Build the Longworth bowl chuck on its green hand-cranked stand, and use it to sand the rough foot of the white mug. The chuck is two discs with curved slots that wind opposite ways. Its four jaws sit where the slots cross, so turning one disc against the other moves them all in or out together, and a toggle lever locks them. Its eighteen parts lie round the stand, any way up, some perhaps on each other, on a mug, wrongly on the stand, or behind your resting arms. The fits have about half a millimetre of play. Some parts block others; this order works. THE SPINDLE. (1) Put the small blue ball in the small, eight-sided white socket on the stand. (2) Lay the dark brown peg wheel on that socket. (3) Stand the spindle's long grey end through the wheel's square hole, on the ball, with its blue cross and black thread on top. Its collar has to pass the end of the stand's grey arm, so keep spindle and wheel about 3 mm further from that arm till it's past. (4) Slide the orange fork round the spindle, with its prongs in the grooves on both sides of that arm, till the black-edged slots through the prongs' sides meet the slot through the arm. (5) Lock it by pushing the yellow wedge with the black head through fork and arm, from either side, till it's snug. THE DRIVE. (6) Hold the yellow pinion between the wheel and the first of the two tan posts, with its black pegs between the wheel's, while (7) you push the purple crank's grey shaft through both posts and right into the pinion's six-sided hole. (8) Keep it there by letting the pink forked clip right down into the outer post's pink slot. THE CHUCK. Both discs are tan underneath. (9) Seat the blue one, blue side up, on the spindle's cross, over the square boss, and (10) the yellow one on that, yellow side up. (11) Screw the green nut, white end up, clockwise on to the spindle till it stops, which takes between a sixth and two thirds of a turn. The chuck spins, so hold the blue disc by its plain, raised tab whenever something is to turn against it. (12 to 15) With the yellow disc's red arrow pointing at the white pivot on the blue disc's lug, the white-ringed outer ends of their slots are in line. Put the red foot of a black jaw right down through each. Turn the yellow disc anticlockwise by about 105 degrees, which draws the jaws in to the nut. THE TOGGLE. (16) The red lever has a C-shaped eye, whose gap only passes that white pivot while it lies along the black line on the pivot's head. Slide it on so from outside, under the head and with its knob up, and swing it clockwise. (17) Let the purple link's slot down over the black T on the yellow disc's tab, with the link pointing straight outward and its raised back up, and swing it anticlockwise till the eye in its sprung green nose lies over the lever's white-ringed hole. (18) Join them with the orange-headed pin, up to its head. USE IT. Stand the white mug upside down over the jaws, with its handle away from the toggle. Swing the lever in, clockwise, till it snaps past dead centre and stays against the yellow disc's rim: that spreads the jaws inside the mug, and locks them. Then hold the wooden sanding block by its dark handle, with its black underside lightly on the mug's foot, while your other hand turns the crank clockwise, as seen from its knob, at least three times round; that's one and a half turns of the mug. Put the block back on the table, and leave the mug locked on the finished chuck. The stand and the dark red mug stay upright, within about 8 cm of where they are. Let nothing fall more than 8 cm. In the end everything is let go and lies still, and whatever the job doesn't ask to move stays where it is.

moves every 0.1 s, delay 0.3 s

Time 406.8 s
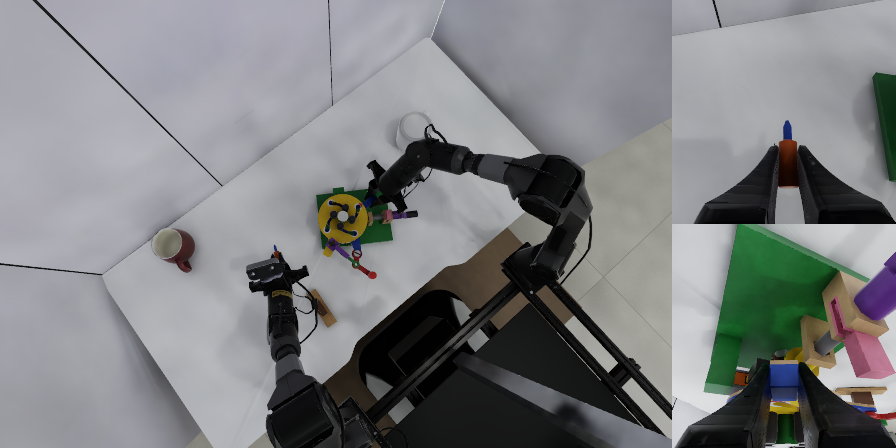C579 R525736316456586475552502415018 L463737282479565573592488537013

L503487493503468472490
L510489493503469471490
L514490494503470469490
L520491494503472468490
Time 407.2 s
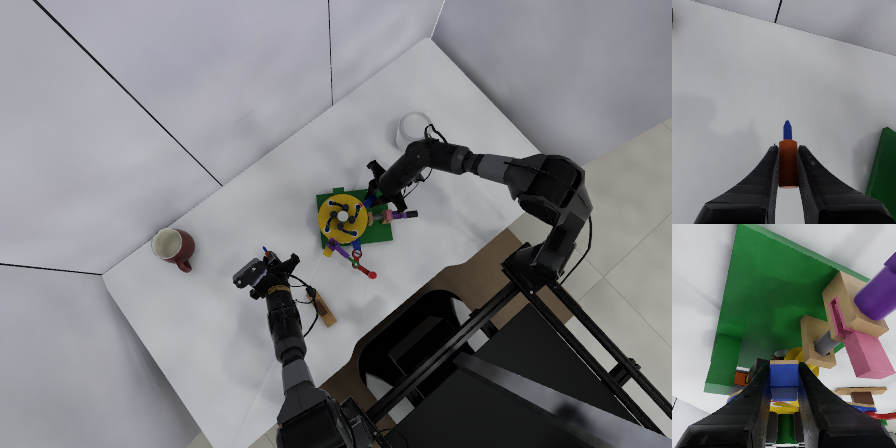C579 R525736316456586475552502415018 L461732280472570565566465566013

L525491495503473467490
L531491496502474467490
L535490497502475466490
L540489497501476465490
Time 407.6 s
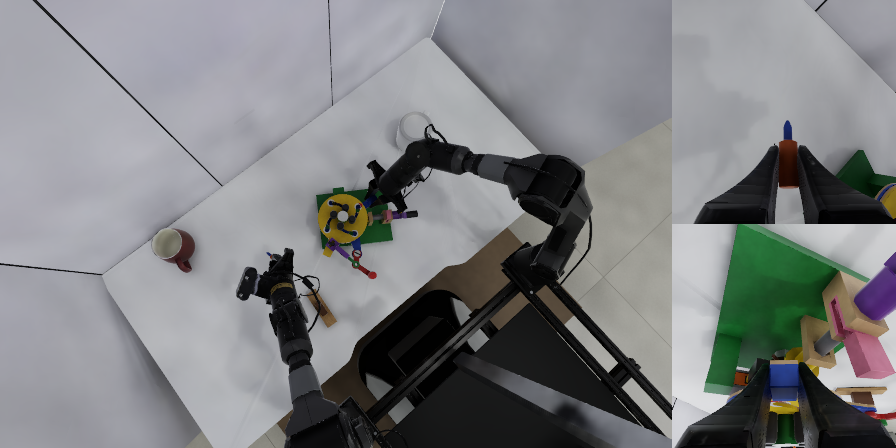C579 R525736316456586475552502415018 L466730278476578558526447581013

L544488498501478464490
L549486499500479463490
L552484499499480462490
L554482499498482462490
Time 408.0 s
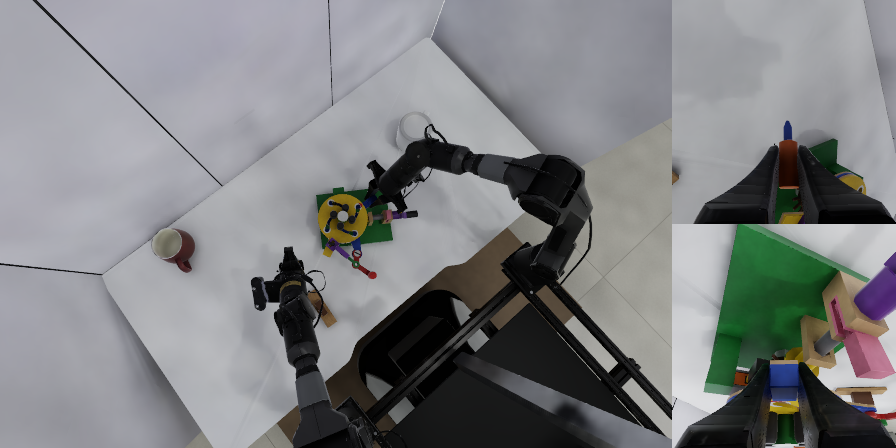C579 R525736316456586475552502415018 L478727277491583555482445581013

L556482498496483461490
L555484497495486463490
L554486496493487465490
L546490496493490470490
